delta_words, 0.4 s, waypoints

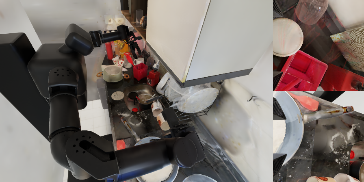R 105 633 323, -32 85 41, 90 13 43, 63. L 23 654 1262, 41 90 -18, -40 0 -92, 95. Camera 837, 0 67 74, 100 0 0

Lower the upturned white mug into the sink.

R right 0 open 1 L right 2 away 13 tipleft 2 close 1
